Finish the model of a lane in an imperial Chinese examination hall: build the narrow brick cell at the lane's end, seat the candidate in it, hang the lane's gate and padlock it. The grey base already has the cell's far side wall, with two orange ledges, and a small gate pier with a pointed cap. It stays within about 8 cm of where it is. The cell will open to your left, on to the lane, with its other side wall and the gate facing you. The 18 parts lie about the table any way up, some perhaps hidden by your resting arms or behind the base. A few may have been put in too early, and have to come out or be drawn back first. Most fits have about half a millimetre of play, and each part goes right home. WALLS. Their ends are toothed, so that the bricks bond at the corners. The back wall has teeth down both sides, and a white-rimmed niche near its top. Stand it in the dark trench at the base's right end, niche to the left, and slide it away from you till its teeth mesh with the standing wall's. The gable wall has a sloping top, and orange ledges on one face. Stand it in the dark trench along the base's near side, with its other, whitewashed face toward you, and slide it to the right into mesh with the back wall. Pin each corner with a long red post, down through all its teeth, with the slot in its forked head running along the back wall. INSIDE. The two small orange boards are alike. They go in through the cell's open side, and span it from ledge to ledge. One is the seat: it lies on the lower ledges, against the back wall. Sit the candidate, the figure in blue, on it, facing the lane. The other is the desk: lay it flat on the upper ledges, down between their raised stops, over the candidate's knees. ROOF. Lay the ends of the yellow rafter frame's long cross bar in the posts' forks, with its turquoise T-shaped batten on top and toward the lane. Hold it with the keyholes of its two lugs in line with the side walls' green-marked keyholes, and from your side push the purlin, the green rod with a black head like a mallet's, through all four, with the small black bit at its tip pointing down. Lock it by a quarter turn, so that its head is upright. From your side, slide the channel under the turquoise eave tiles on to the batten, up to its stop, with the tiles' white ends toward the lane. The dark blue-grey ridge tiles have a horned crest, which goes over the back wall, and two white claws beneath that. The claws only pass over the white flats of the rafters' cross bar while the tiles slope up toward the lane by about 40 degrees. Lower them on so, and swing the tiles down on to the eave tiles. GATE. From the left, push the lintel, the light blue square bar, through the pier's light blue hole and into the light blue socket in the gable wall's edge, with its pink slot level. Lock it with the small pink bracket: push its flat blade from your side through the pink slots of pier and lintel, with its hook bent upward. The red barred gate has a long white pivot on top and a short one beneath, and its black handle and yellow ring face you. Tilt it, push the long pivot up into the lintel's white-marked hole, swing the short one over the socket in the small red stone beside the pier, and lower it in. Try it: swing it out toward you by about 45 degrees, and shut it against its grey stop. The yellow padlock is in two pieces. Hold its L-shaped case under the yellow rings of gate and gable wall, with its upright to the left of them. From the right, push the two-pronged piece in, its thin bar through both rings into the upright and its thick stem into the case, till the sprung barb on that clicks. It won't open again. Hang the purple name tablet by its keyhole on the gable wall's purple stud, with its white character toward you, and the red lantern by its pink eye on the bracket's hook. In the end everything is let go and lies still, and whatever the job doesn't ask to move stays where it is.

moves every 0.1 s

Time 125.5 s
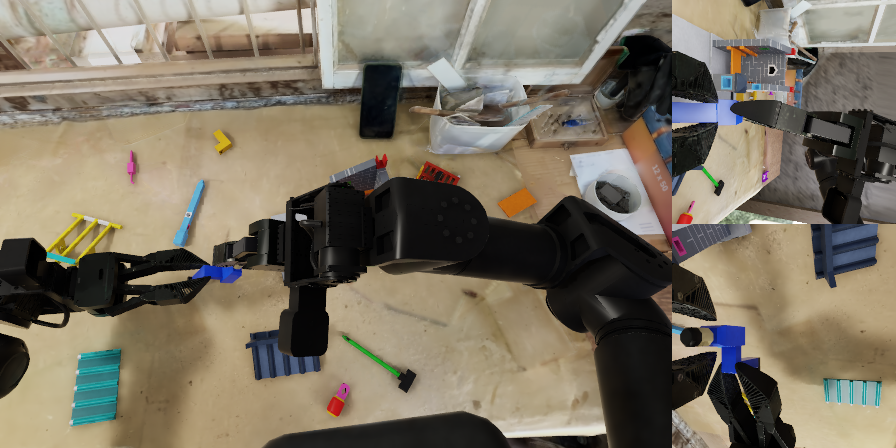C567 R462641293437577511422438489028e584618279 L454640289597514518519496402018e384614193

R499502499499500500477
R500501499499500500483
R500501499500500500489
R500501499500500500489
R500501499500500500489
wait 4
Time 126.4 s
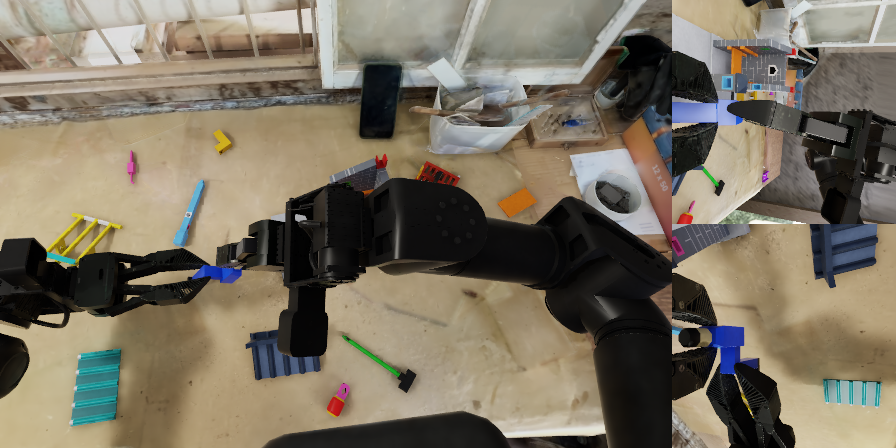C567 R462641293437577511422438489020e584618279 L454640289597514518519496402018e384614193

L500500500500500499514
L500500500500500499512
L500500501500500500510
hold
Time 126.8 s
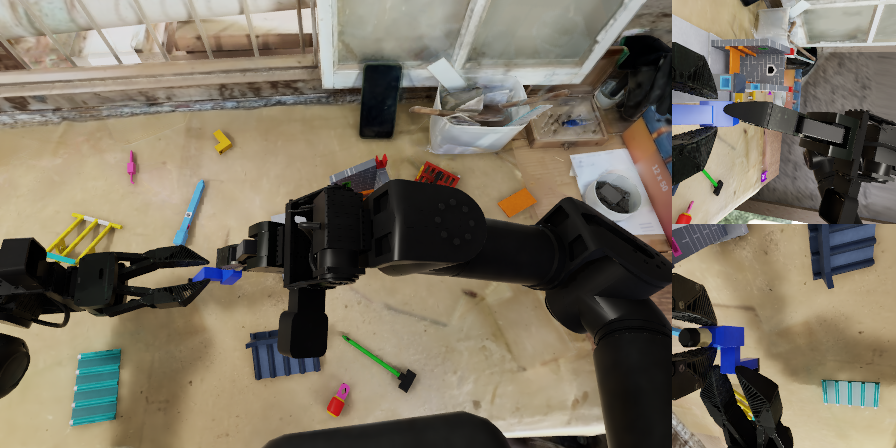C567 R462642292438577511422439489020e584618279 L454640289597514518519496402028e384614193

hold
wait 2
L496500499
L492499498
L487498498
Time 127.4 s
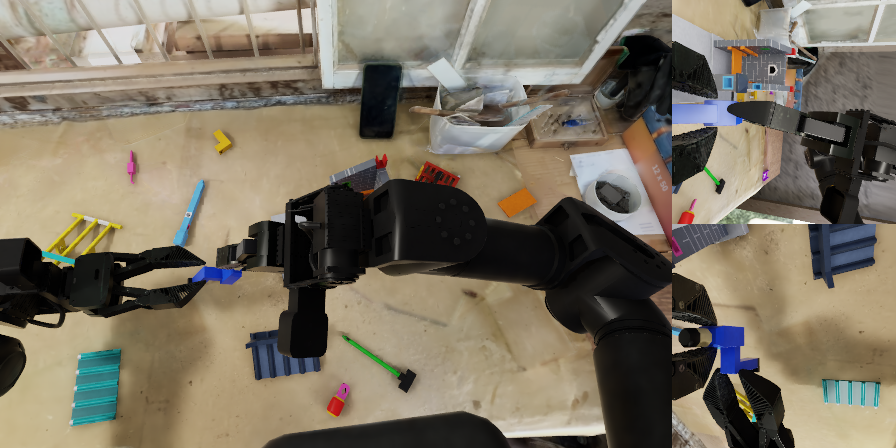C567 R462642293438577511422438489020e584618279 L452640289597514518519496402029e384614193

L485498498
L480497497
L476496496
L480497498
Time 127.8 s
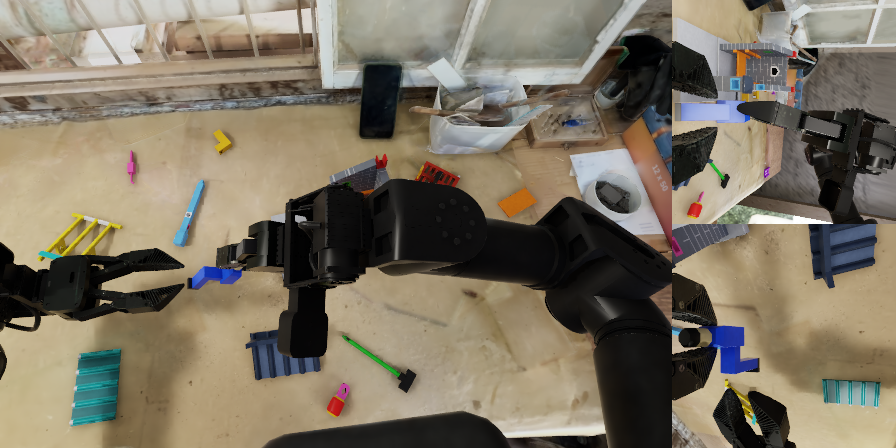C567 R462641293438577511422438489020e584618279 L444639287597514518519495402029e384613191

L487498499
L494499499
L498499500
hold
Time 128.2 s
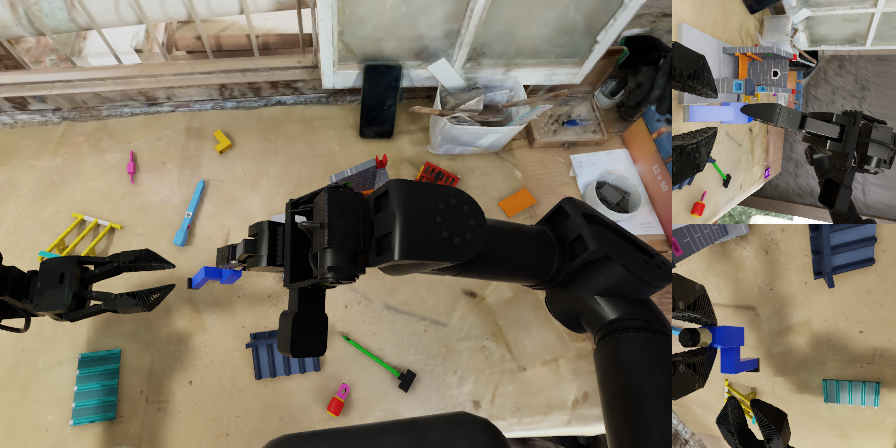C567 R462641293438577511422438489020e584618279 L442638287597514518519495402029e384613191

hold
R502495502500500498490
R504490503501500496490
R507477509504500492490
R510468511505500488490
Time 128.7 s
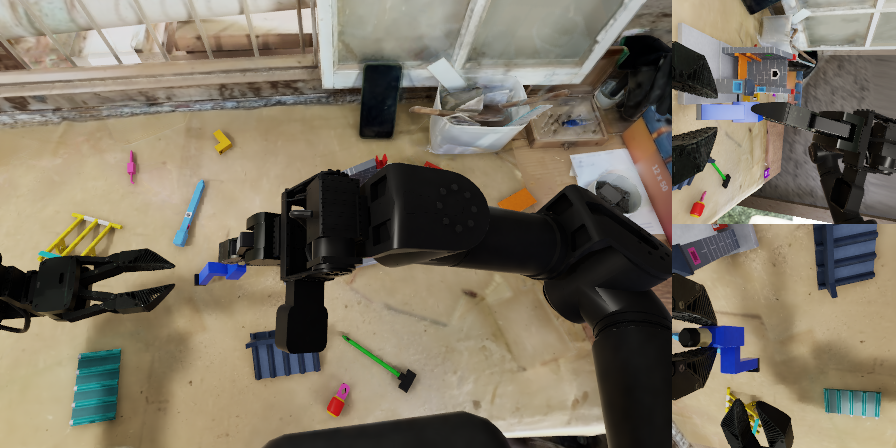C567 R465637294445583512416447488020e581612282 L442638287597514518519496402029e384613191

R513452519507502484490
R517445523507503481490
R523445530505506480490
R529452535502509479490e482431508
